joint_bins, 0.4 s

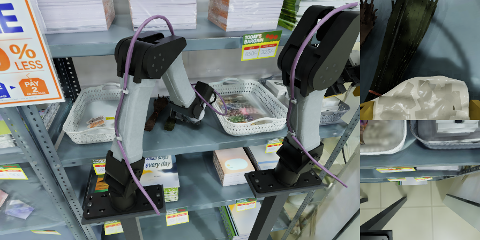R joints -80 70 73 -88 -28 -78, 106 -405 227, 47 -1 -88, -3 -100 -1, 93. L joints -46 111 47 18 -39 -15, 362 5 29, 82 6 -56, -12 -96 -27, 63. Camera -348 139 521, 80 -13 -59, -16 -99 0

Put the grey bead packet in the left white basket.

128 128 128 128 128 128 255 127 123 133 115 128 126 159
